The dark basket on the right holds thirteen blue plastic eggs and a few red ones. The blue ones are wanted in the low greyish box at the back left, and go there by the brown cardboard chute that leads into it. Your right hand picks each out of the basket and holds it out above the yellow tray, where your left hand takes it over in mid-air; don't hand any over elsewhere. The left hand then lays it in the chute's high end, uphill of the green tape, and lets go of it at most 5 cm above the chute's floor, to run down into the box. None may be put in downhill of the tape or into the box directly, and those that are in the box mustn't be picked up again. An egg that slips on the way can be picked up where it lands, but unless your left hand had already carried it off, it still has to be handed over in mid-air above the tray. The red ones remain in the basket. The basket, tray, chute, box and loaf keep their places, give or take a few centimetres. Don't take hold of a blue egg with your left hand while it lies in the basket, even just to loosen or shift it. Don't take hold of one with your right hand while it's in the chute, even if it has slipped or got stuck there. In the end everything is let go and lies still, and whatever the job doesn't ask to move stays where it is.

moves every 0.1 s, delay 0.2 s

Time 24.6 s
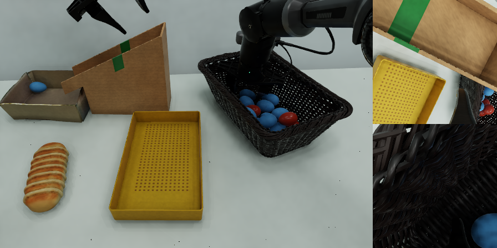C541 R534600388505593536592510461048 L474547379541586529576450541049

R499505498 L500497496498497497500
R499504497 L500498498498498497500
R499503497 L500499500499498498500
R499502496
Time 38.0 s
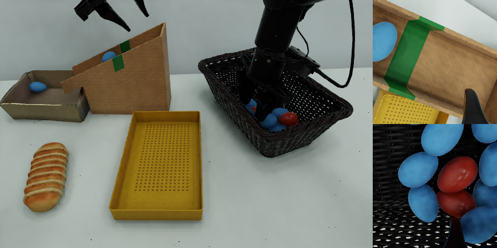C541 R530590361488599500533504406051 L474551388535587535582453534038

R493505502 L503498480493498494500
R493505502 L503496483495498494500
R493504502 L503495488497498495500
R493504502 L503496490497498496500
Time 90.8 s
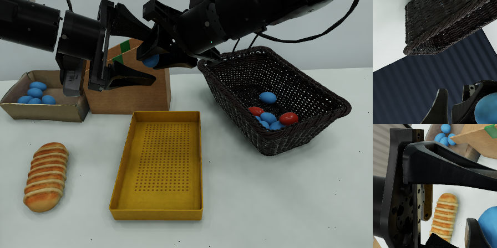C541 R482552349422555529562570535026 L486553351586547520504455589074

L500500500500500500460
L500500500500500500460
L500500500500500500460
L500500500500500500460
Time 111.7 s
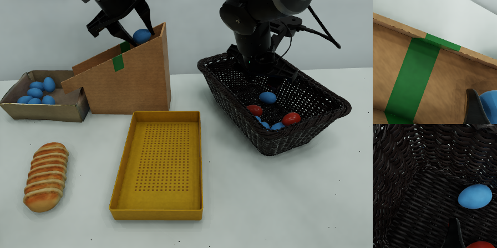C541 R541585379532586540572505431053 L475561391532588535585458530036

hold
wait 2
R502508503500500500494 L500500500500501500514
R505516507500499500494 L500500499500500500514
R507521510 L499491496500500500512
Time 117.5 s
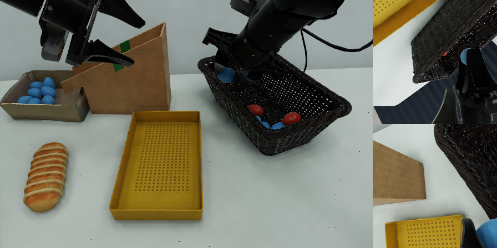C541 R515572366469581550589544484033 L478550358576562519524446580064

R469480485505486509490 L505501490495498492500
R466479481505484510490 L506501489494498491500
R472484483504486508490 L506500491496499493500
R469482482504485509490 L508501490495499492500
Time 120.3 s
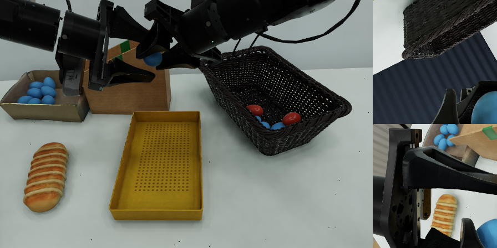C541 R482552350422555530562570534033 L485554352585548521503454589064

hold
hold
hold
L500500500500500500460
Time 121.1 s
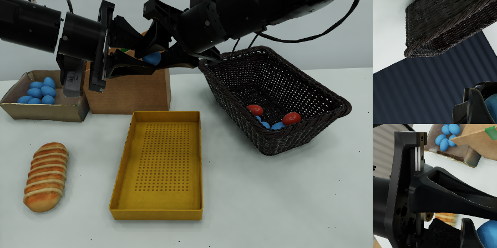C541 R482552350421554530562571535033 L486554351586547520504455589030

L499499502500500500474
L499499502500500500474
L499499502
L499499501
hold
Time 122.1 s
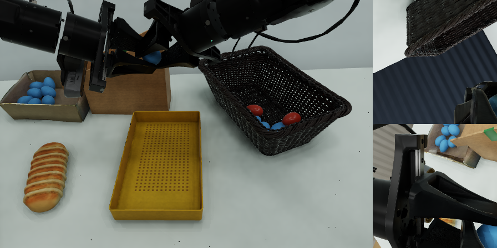C541 R482552350422554530562571534033 L486554351586547520504455589027

R511492500 L495498500502501503490
R521489500499505499500 L492495507505504508490
R529487501496508498500 L488492514508505512490
R535494509493514495500 L487490520511507515490
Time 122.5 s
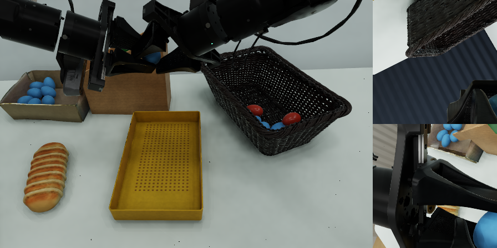C541 R482552347421555528562571534043 L485554351585549519507454588027

R538501518490519494500 L487493522512507516490
R539509524489523492500 L489496522511507517490
R539513527488524492500 L491500523511507517490
R537514528489524492500 L492503523510507517490
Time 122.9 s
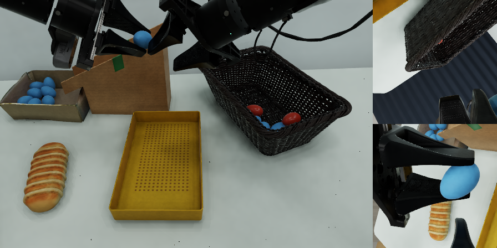C541 R489550346425559530566571524043 L482550357581556518519447583027

R536512530490524493500 L494504523510507517490
R535512532490524493500 L495504523510507517490
R535515533490525493500 L496503522510508516490
R534517533490525493500 L497504522510508516490
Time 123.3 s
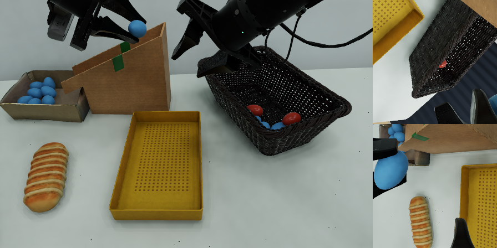C541 R499556351440572535575565495043 L478548367570569520537441572027

R533517532490525493500 L497505522510508516490
R532517532490524493500 L498507522510508516490
R532517530490524493500 L498508522510508517490
R531518528490523493500 L498509522510508517490
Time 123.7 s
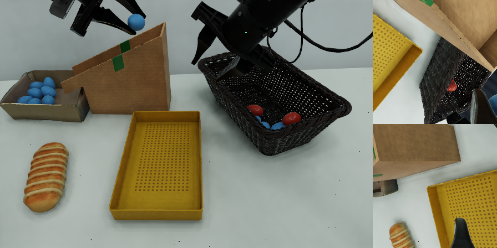C541 R507563358456582536577555469043 L476549376559577523553441561027

R530518528490523494500 L499510522510508517490
R529519527490523494500 L499512522510508516490
R528519527490523494500 L499515521510508516490
R522512520494517496500 L500512514507506511490
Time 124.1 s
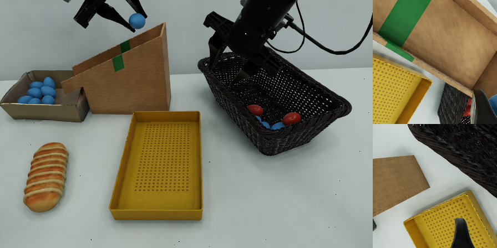C541 R515570364471590532572542445043 L475551383547584527569446548027

R520511518495515496500 L501513511507506510490
R518510518495514497500 L502512509507506510490
R517511519495514497500 L502512510508506510490
R515507516497511498500 L503508509507504507490
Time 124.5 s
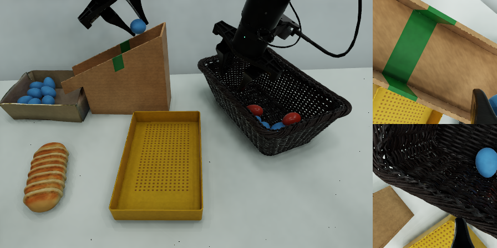C541 R520576368483595526564531430043 L474555388538587530578452540027

R513507514498510498500 L503507508506503505490
R511506513499509498500 L503506508505502503490
R510506513499509498500 L503506507505502502490
R510506512499509499500 L503506507504501502490
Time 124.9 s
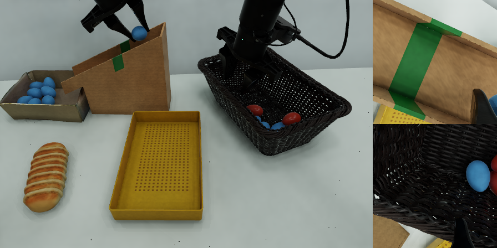C541 R523580370489597521558524422043 L474558389533589531583457535027

R510505512499509499500 L503506506504501502490
R510505512499508499500 L504507505503501502490
R510504512500508499500 L504507505504501502490
R510502510501506499500 L504505504503502502490
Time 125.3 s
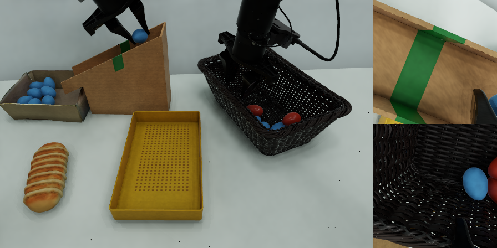C541 R524583371492598518553519418043 L474560390532589532584457533027

R509500509502505499500 L503503504503501501490
R508498510502504500500 L503502503503501501490
R507497510503503500500 L503500503503501501490
R506497510503503501500 L503500503503501501490
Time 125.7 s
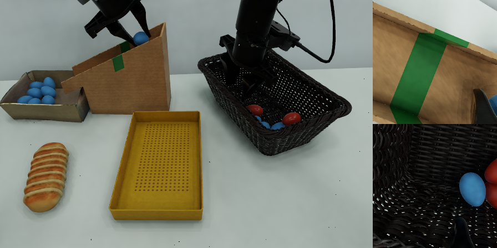C541 R525584371494599516551517416043 L474561391532589533584458533027

R507497509502503501500 L503499503
R506498508502503500500 L503500502
R504498506 L502499501
R501499502
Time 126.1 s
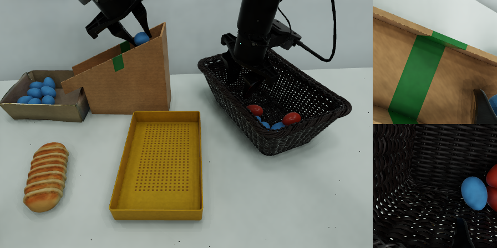C541 R526584373494598517550518415043 L475562391532589534585458532027

L500497501
L499497501
hold
hold
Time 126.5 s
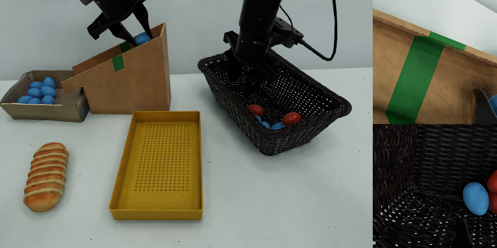C541 R527583374495598518548518414043 L475562391531588535585458531027

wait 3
R497509503500499500493 L500500500500500500514
R495518505500499500493 L500500500500500500514
R494525506 L499490497499500499512
R494528506 L498481495
R495525507 L497472486496497495500
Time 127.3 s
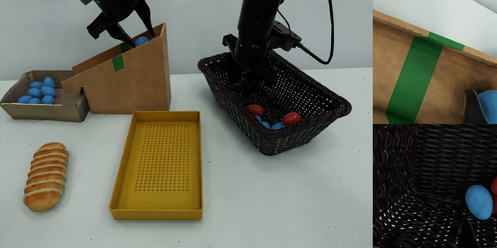C541 R526585374495598518548518414037 L475562391531588535585458531038

R495520507 L496469480494495492500
R496515506 L497473477492494490500
R496508505 L499486483493496492500
R496507504 L499494482493497493500
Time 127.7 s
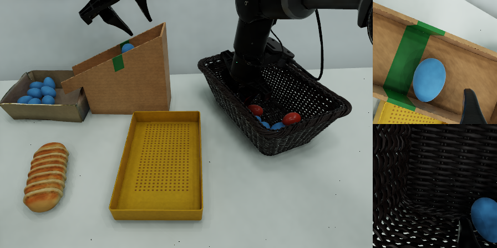C541 R526595375496599517548517414037 L475553389533588535584455532039

R497506504 L501498481493497494500
R497506504 L501498481493497494500
R497506503 L501496486495497494500
R497505503 L501496490496497495500
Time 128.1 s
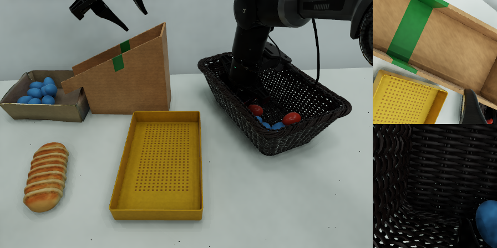C541 R525598377495598517548517414037 L474548382539587531579452538039

R498504503 L501497491497497495500
R498504502 L501497492497497496500
R498504502 L501498492497497496500
R498503502 L500498492497497496500
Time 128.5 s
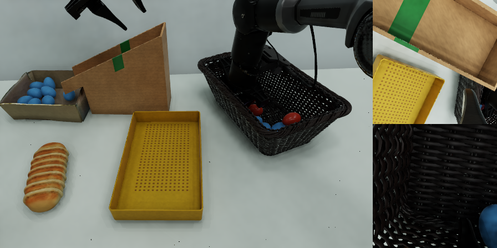C541 R525600377495598518548518414037 L474547379541586529576450541039

R498502501 L500499494497497496500
L500501497498498497500
L500501499498498498500
L500502499
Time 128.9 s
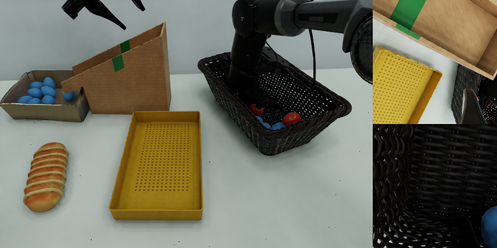C541 R525601378495598518548518414037 L474545377543586528574449543039

L501502499
L501502499
L500502499
hold
L500502500
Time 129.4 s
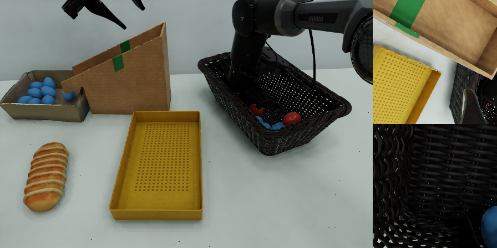C541 R525601378495598518548518414037 L474545377544585528573448544039

hold
hold
hold
R500500500500500500492 L501502496498499497525
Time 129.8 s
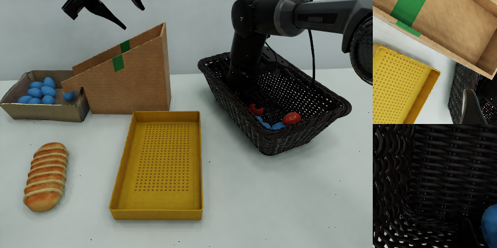C541 R524601378495598518549518415037 L474545377544585528572448545039

R500500500500500500492 L502503492495497494525
R500500500500500500485 L502503489494496491514
R500500500500500500485 L502500489494495491500
R501492498500500500485 L502498489495495490500
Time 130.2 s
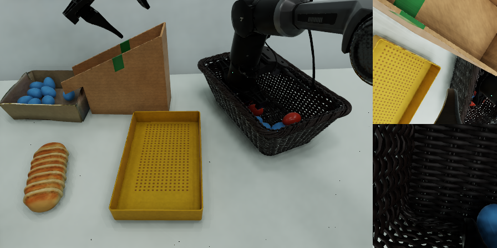C541 R524601378495598518549518415028 L474547375547585525570447549063

R501484497500500500492 L503497490495495490500
R502474495500500501492 L503498490495495490500
R502464495501500501492 L503498490495495491500
R500459496504495503490 L502498490496496491500
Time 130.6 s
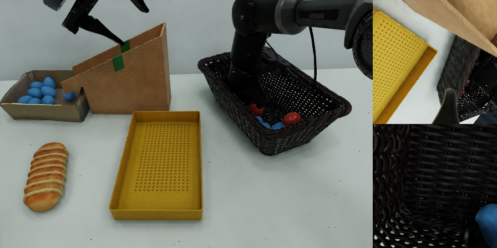C541 R525600377495598517549517414026 L475548371553582522561445557064

R498459497508490504490 L502498490496496491500
R493460496512485506490 L503498490496496491500
R489462496514482508490 L503499490495495491500
R484464494514481508490 L503499489495495490500
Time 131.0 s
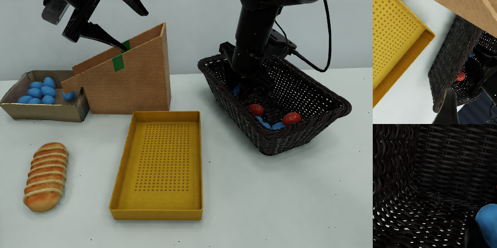C541 R525588374492598520554521419026 L476548366561577519550443565064

R481465493515481509490 L503499489495495490500
R478469490515481509490 L503499490495495490500
R475471488515481508490 L503499490495496491500
R473474487515481508490 L504499490495496491500
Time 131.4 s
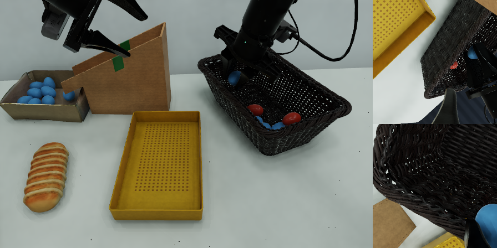C541 R521579371481594529566534433026 L477549363568572518541443572064

R471475486515481508490 L504499489495496491500
R470476485515481508490 L504500489495495490500
R470477485515481508490 L504500489495495490500
R471478485515481508490 L504500490495496490500
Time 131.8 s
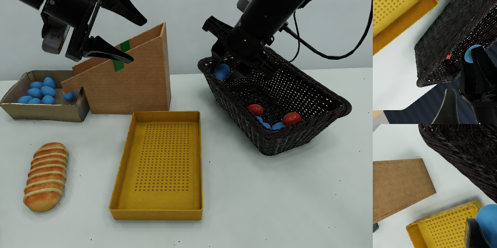C541 R513572367465587535575548455026 L478550360573566518530445578064

R471478486516482508490 L505500490495496491500
R471478486516482508490 L506500490495496491500
R471478485516482507490 L507500489495496490500
R472478485515482507490 L508500489495496490500
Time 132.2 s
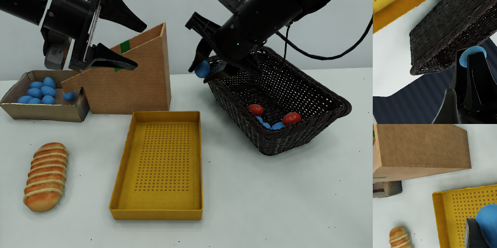C541 R502566360447576537577562484026 L479551356579558518518449584064

R472479483514481507490 L508500490495496490500
R481484487509487506490 L507498493497498493500
R482484487508488505490 L507498494498499494500
R483484488508489505490 L508499494499501495500
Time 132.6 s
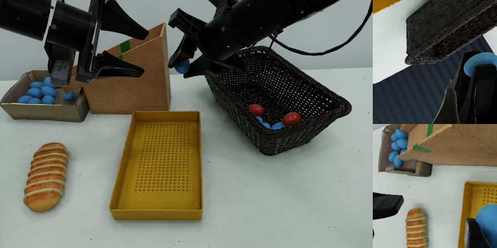C541 R493561356435566537573568509026 L481553353583552520507454588064

R483484488508488505490 L509500493499501495500
R487487490506492504490 L509500493499502496500
R489488492504494504490 L509501493499502498500
R491489493503495503490 L509502494499503498500
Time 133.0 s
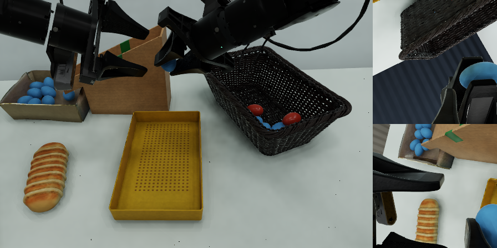C541 R488558354428561534569569522026 L482552353584549522503454589064

R491489493503496503490 L508503494499503499500
R491489493503496503490 L508503495
R491487494503496503490 L508502495
R492487494503496503490 L507502496
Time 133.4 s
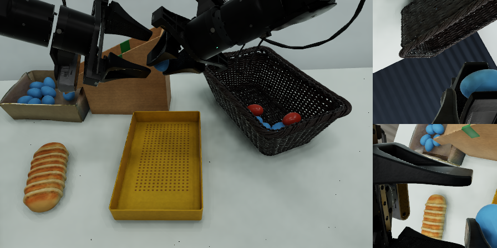C541 R485556351425558531566569529026 L484552353585548522502455589064

R492487495503496503490 L507503497
R494487497503497503490 L506503497
R495488498502499503490 L505502497
R496489499502499503490 L504501498
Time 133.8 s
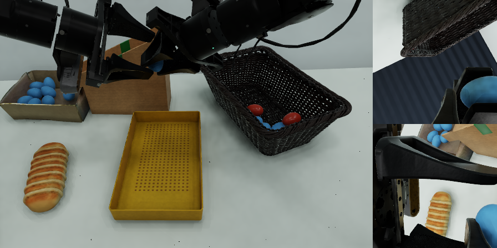C541 R483556350423557530564569532026 L485553352585548521503455589064

R497489500501500503490 L504501498
R498490500 L504501497
R498490500 L503501498
R499492500 L502500499
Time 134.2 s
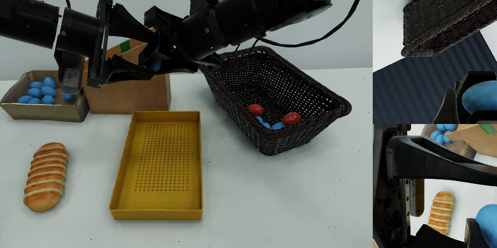C541 R482555349423556529563570534026 L485553352585548521503456590064

R499495500
R500498500
hold
hold
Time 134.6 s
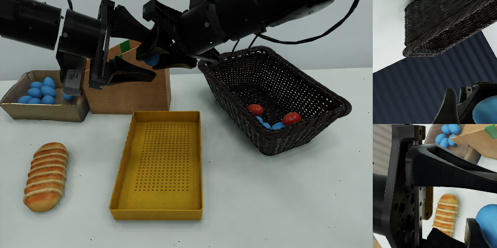C541 R482553349422554530562571534026 L486554352585548520504456590064

L501499499501500499460
L500499499501500499460
L500500499500500499460
L500500499499500500464
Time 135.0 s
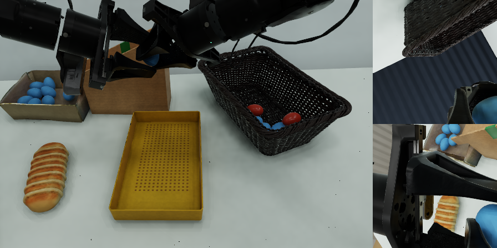C541 R482552350421554530562571534026 L486553352586548520504455589044

L500500499499500500465
L500500499499500500465
hold
hold
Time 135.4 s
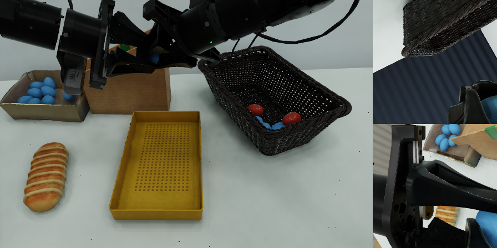C541 R482552350421554530562571534026 L486553352586547521504455589036

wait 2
R501500499500500500526
R501500499500500500526
R505497497500500500516 L497499500501501502490
R509495496 L494498501503502504490
R518492495501497496500 L490495510508505510490
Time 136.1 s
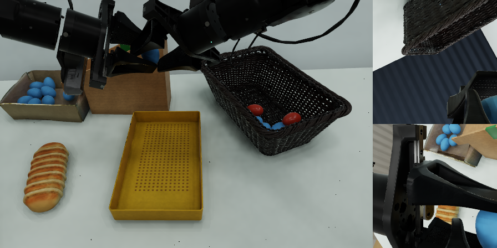C541 R482552349421554529562571534049 L486553352586547520504455589036

R528492496502495493500 L486490519512507514490
R537501499504492489500 L484488527514508517490
R543512501504491487500 L484490530515508519490
R532514501502493489500 L487495523511505514490
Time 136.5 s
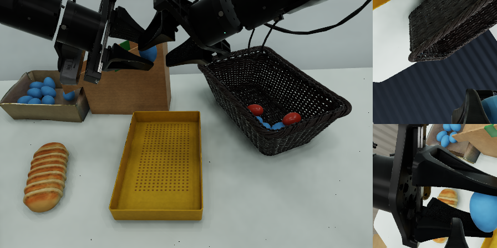C541 R485549348421555528562569537050 L485553353584552517513452587036

R532518502502493488500 L488499523510504514490
R534520503503491487500 L489501526510505515490
R528516504503492490500 L492501523509504513490
R531519507504492489500 L493500524510505514490
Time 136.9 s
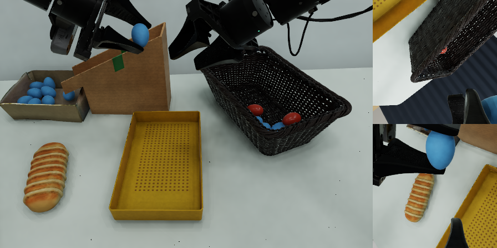C541 R498553348427565522566559546050 L481549361575564518530444577036

R534523509504491488500 L494500525511507515490
R527521507503493489500 L495500521509506512490
R530523508504492488500 L494500522510506513490
R533525508504491487500 L494501525511507514490
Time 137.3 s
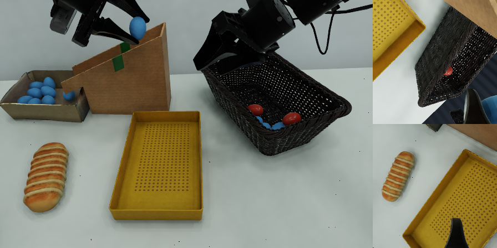C541 R506556349431570518567551554050 L478549368567572519542442570036

R527521508504492489500 L495501522510505512490
R531524509504492488500 L495502523510506513490
R533526509504491487500 L495504526511507514490
R528522508503492490500 L496503522510505512490
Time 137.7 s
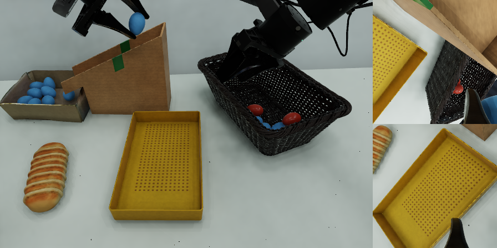C541 R517563350439578515567540563050 L477550375557579522557443559036

R530524508503492489500 L496505522510506513490
R532526509504491487500 L496507525512507514490
R527522508504492489500 L497505521510506512490
R528523509504492489500 L497509519510506512490
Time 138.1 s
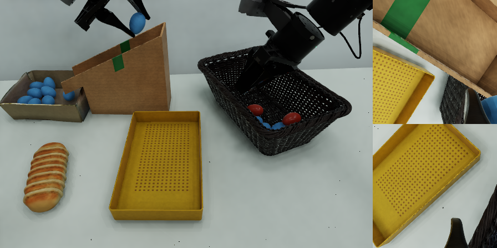C541 R525569352447584512564531570050 L476552382548584525569447549036

R527523509503493490500 L498510518511506512490
R527522510503493490500 L499510518511506511490
R520517507503495492500 L499506515509504508490
R517515507503496493500 L499503514508503505490
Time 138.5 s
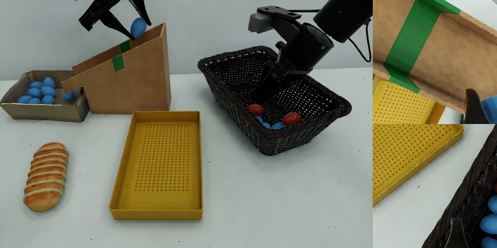C541 R533575354455589511560521577050 L475556386538588528579453540036

R515515507503496494500 L499503513508502504490
R515515508502497494500 L500502513508501503490
R515514508502497494500 L500503512507501502490
R513512508503498495500 L501504510506501502490
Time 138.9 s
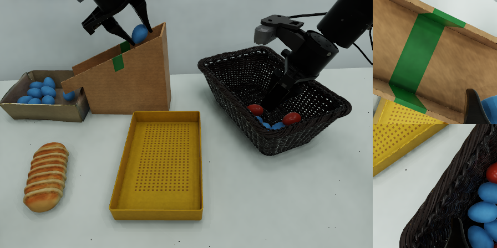C541 R538579354460591509557517580050 L475559388534589529583457535036

R512511508503498495500 L500504509505501502490
R512511507503498495500 L500504509505501502490
R512512508503498495500 L500504509505501502490
R511510508503499496500 L500502510505501502490
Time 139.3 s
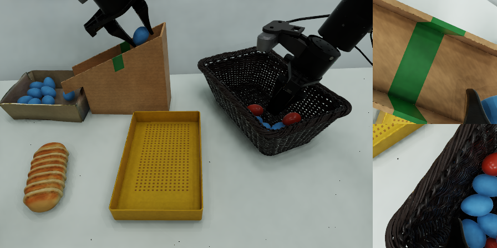C541 R540581355463592508555515582050 L475560389533589531584457534036

R509508508502500497500 L501500509505501501490
R507506508502501498500 L501497509505500501490
R506505507 L500495508505500500490
R505505506 L500494508505500500490
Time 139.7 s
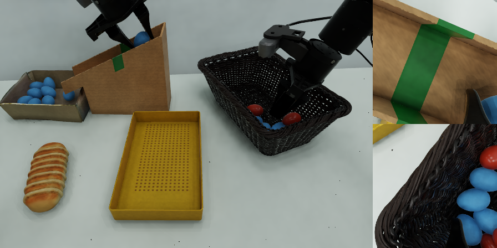C541 R542583355465593508553512584050 L475563389532590531585459533036

R505505506 L500495508505500500490
R505504506 L500495507504500500490
R503502504 L500496505
R501501502 L500497502
